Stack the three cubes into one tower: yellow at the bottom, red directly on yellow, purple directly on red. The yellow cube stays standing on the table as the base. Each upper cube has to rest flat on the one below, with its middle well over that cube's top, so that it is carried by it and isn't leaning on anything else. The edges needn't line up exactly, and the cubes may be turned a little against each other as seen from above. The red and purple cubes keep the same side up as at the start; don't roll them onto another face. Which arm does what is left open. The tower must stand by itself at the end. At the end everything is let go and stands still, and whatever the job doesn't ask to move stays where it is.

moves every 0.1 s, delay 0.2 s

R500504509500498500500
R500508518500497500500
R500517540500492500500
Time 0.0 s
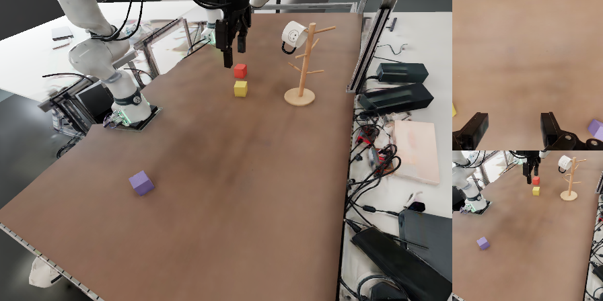C549 R496566393494600504452501412064e393495443

R500524558500489499500
R497530576500483498500
R492532585499479498500
R488533589499475497500
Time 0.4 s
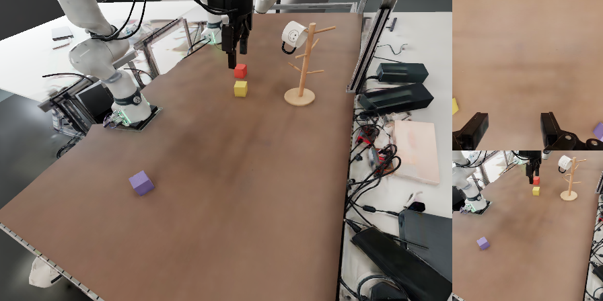C549 R499573407493600505460501408064e392494446

R486533588499473497500
R486533585499471497500
R487534583499470497500
R489534582500468497500
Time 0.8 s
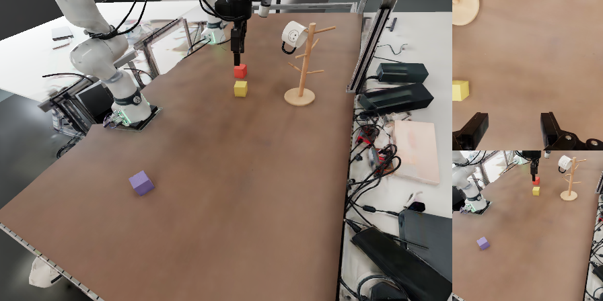C549 R499585435493600503485502401064e388491453

R490534581500467497500
R492534581500466497500
R494534581500465496500
R497534581499465496500
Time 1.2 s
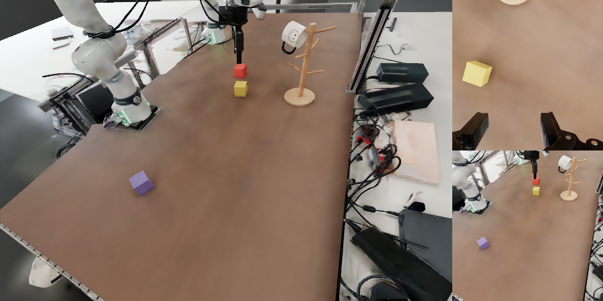C549 R497596462494600502518503402064e386491458

R500536580499465497500
R503538579499466497500
R507540579499467498500
R509541580499468498500
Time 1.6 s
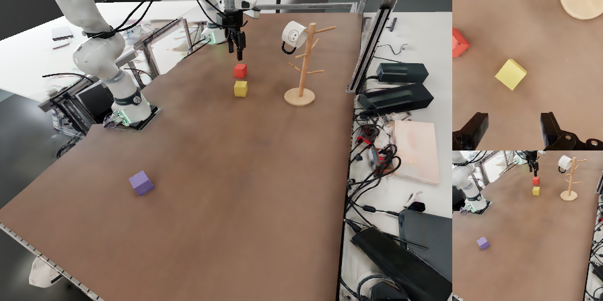C549 R495606489497600501550503414064e390492462

R512541581499469498500
R516540583500471498500
R518540584500472498500
R519541578501476498500
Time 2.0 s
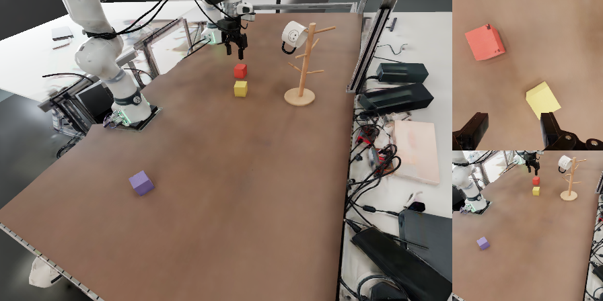C549 R495619514498600500574501433064e400497466

R519542573501480499500
R518540555501485499500
R518538540500489499500
R516530522500493499500
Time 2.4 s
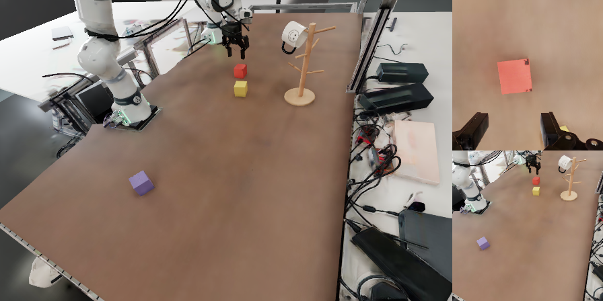C549 R497631536499600500587501450064e412506472

R514523509500496498500
R512512502499497498500
R510504500499498498500
R509498501499498498500
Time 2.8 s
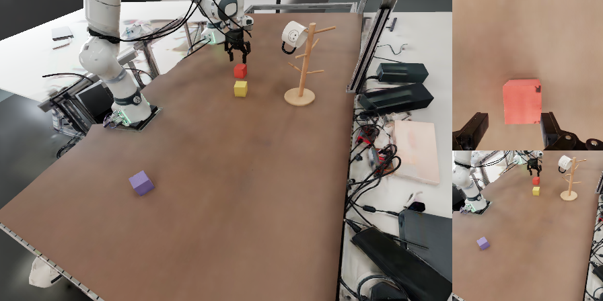C549 R498641541498600501589502454064e418512475

R508497502499498498500
R507497501499498498500
R506498501499498498500
R506499500499498498500
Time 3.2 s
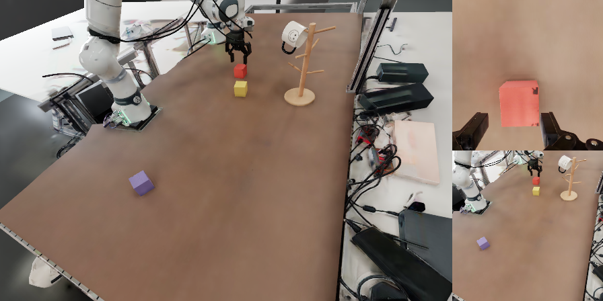C549 R499640541498600501589502454064e419513475

R506499500499498498500
R506499500499498498500
R506499500499498498500
R506499500499498498500
R505499501
R504499501
R502500501
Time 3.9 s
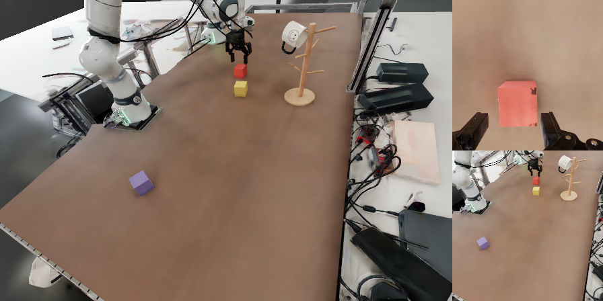C549 R500640541499600500589501455064e419513475

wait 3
R502505501
R503509503500498500500
R502513503
R502517503
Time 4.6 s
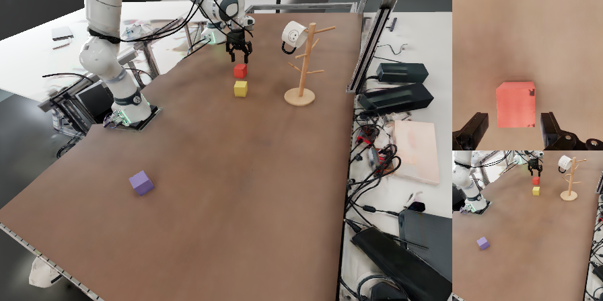C549 R501640541500600500589500455064e419514475

R501518502
R501519502
R501518501
R501517501
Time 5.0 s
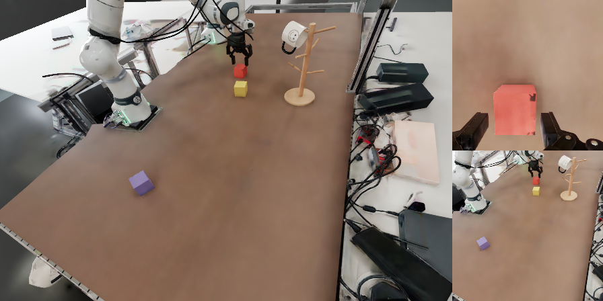C549 R501646542500600500590500457064e421516476

R501519501
R501520501
R501523501
R501525502
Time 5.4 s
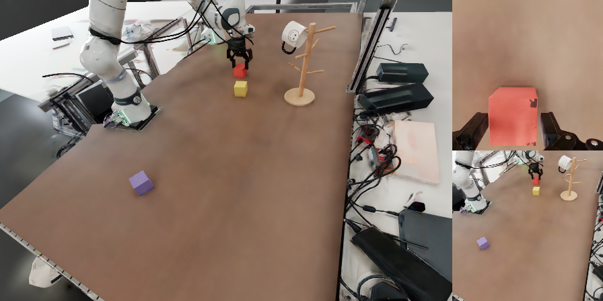C549 R501651542500600500591500458064e423519477

R501521502
R501516502
R501509502
R501503501
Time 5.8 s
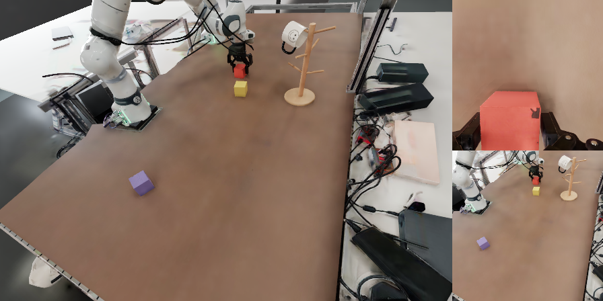C549 R501658542500600500591500459064e425522478

R501499501500503500460
R501498501500503500460
R500495501500503500460
R499493500500503500460
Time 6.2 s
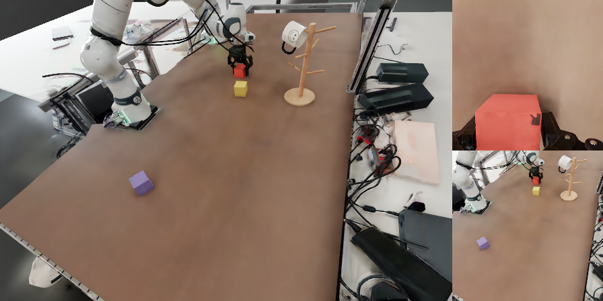C549 R501659542500600500591500459051e426523478

R499483500500503500460
R498473499500503500460
R496454487499501501490
R492436475499500501490
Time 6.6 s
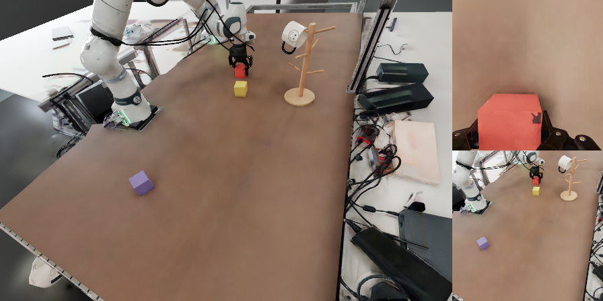C549 R503658542501600501591500458051e425521477

R488430449499496502490
R483432428500494503490
R476445409500492504490
R472458400500491504490
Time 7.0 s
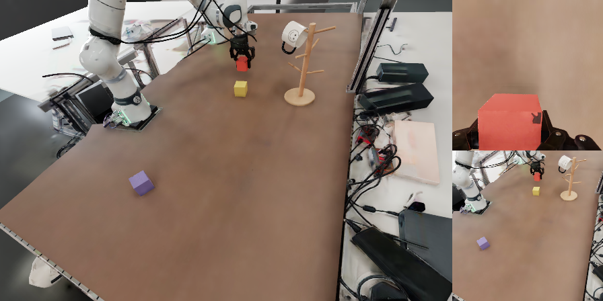C549 R507641534503600500593497462051e420514472

R469472404500492504490
R469480413501493504490
R471494435502495503490
R475505455502497502490
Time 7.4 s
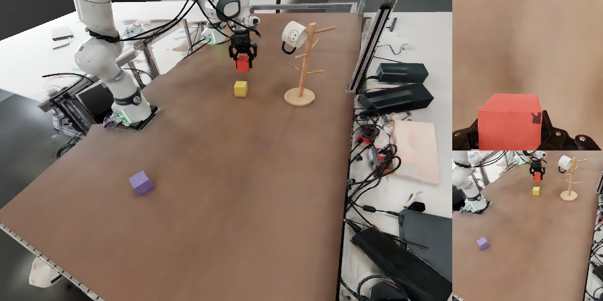C549 R505631504502600498596498472051e411504462

R478511478502499502490
R481514493503500502490
R485508500
R489503501
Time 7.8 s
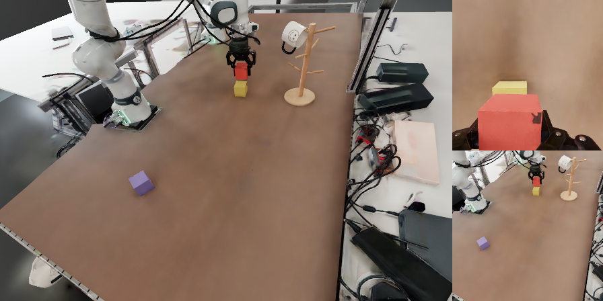C549 R501634492500600498597499475051e407501458

R491501501
R492500501
R492500500
R492500500
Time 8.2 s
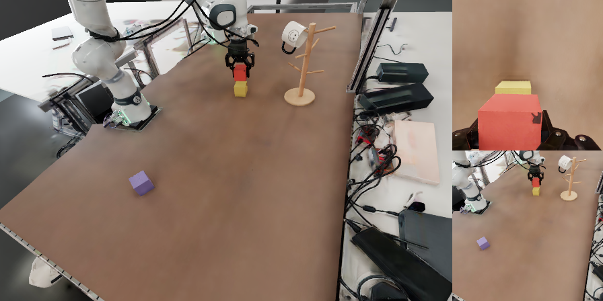C549 R501635493500600498597499476051e407501458

R492500500
R492500500
R492500500
R492500501
R493499500
R495497500
R496496501
R496495502
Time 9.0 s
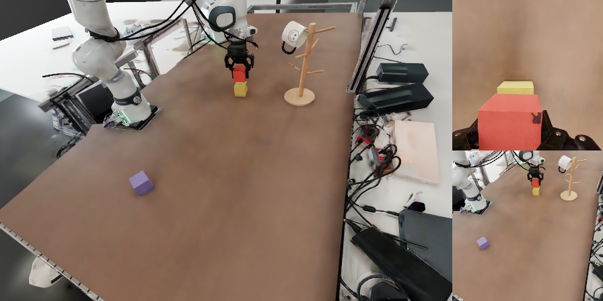C549 R500636492499600500597500475051e407501458

R496495502
R496495501
R496495501
R496495501
R497495501
R497495501
R497496500
R497496500
R497496500
R498502501500499500490
R499509502500498500490
R500515502
R501520502
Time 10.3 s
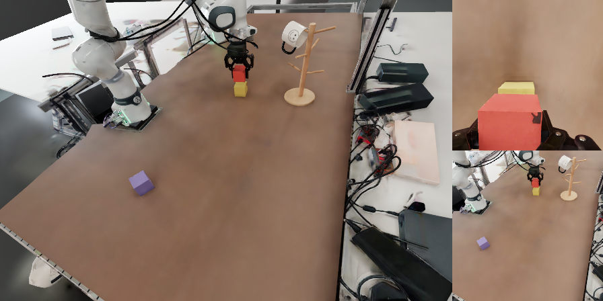C549 R499636493499600500597501475051e407501458

R502522501
R504523500
R505520499
R506517498
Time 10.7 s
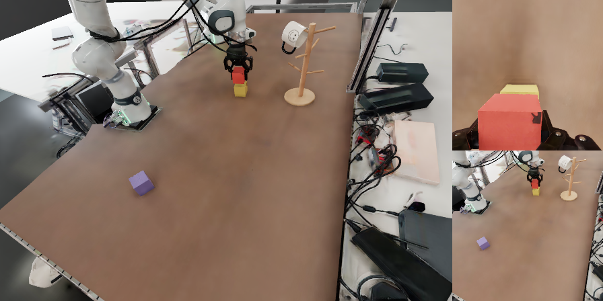C549 R498640494499600502597501476051e408502457

R506514497497498499490
R506512497497498499490
R506510498497498499490
R506509498497499499490
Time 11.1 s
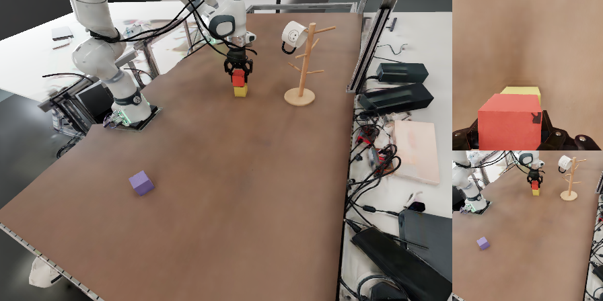C549 R498643494499600503597502476051e410503457

R506508498497499499514
R506508498497499499514
R505507498497499499514
R503506497497499499510
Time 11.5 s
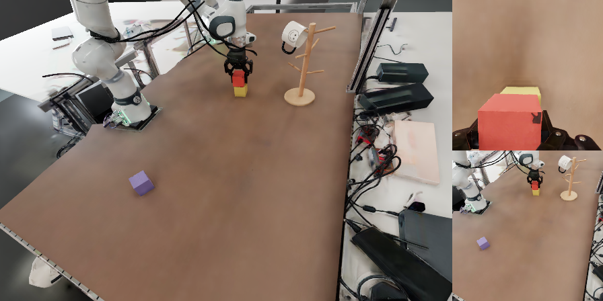C549 R498643494499600503597502476054e410503457

R503494498
R503482499
R503462499
R501443499
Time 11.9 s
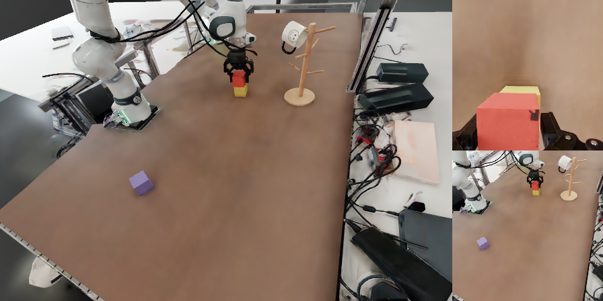C549 R498643494499600502597501477064e409503457

R493441491
R485445483
R474461469499502501500
R464475458499504502500
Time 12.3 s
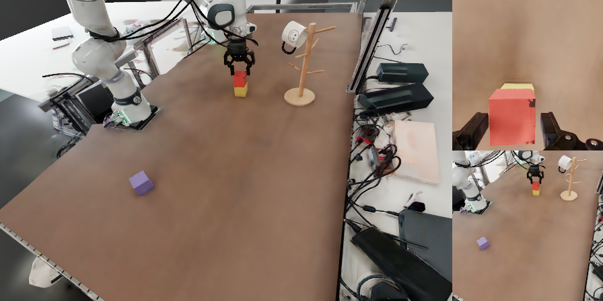C549 R500629493501600501597499477064e403498458

R451488444499506502500
R443493435499507502500
R440496428499508501500
R439496425499509499500
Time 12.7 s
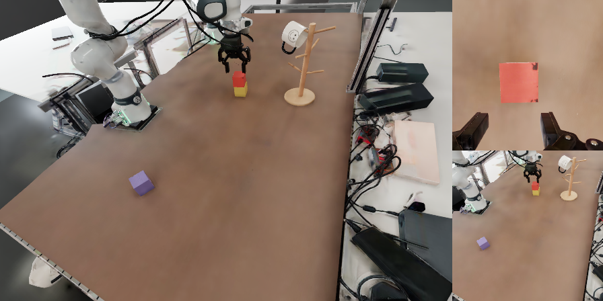C549 R490625479499600501596501473064e391493459

R440497425499510499500
R440497427499510498500
R441497428500511498500
R442498430500512498500
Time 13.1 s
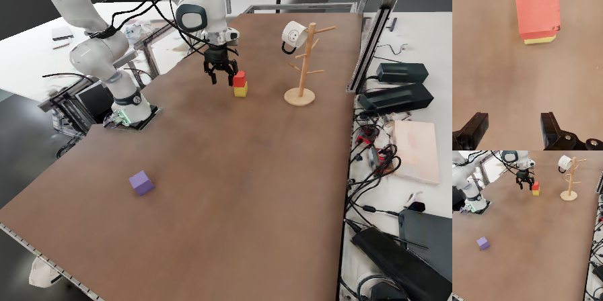C549 R474626456498600500593502464064e378489460

R443498430500512498500
R444498431500512498500
R446498432500512498500
R447498432500513498500
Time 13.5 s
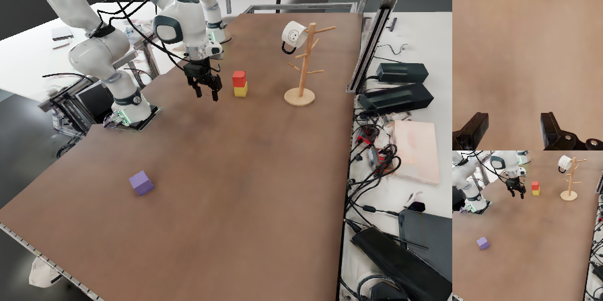C549 R457627433498600500588502453064e368487461

R447498432500512498500
R447499430499512499500
R446499429499511499500
R446499427498511500500
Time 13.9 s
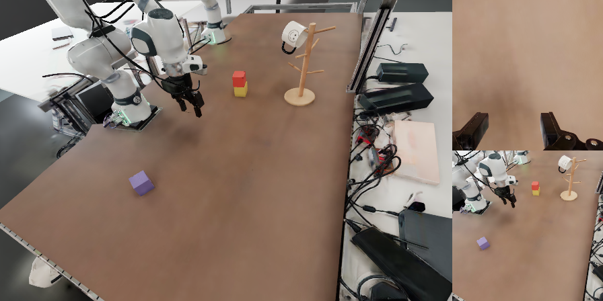C549 R441628412500600502581501441064e362487461

R446500427498510500500
R447501427498510501500
R448503426498509501500
R449505424499509502500
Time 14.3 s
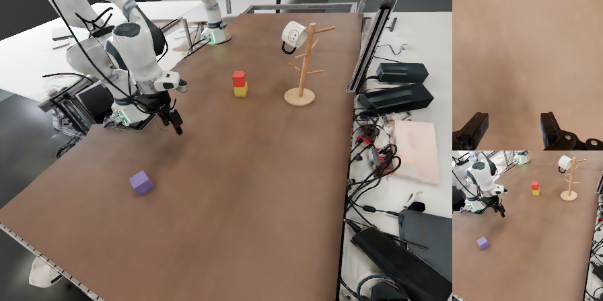C549 R424629391502600501572500431064e360487458

R450508421500508503500
R450511419500507503500
R454516423500505504500
R458520429500504504500
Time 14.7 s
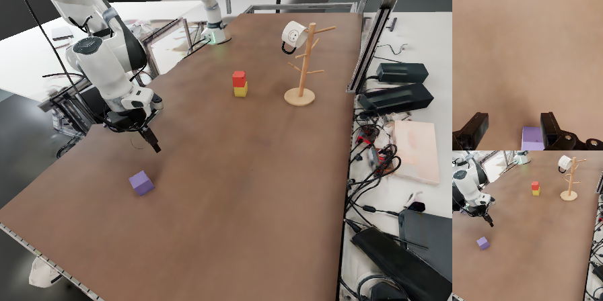C549 R407629368503600500564498424064e362487450

R470525446501503503500
R481529459501502502500
R492527475
R498524485
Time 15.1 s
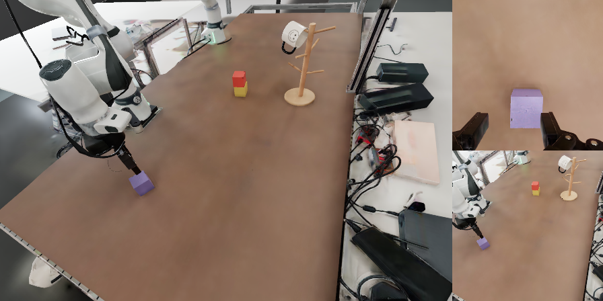C549 R396634354501600499562499421064e367489441

R501515490
R503507492
R503502493
R504500494
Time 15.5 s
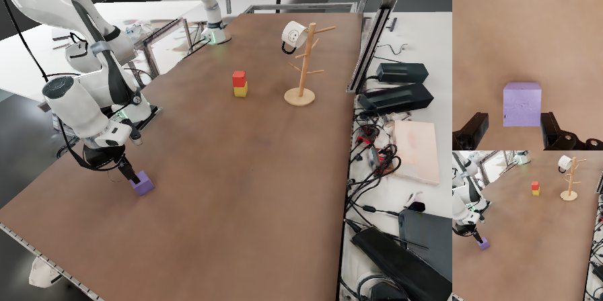C549 R395640352500600500562500421064e371491435

R504500494
R503501495
R503501495
R503501495
R503501495
R503501495
R503501495
R502501496
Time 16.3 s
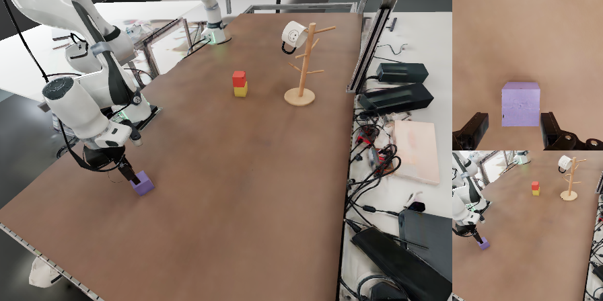C549 R396640351500600500562499421064e371491434

R501502498
hold
hold
hold
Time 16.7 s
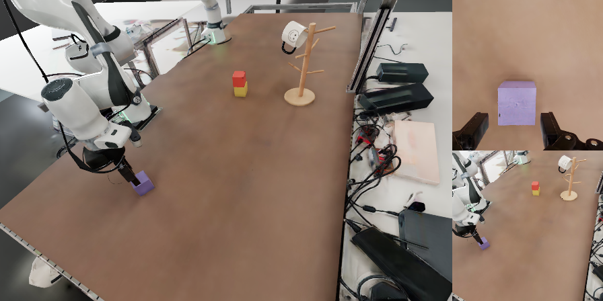C549 R396640350500600499562499421064e372492433

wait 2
R503506501501501501500
R505511501501502501500
R505518501
R504522500
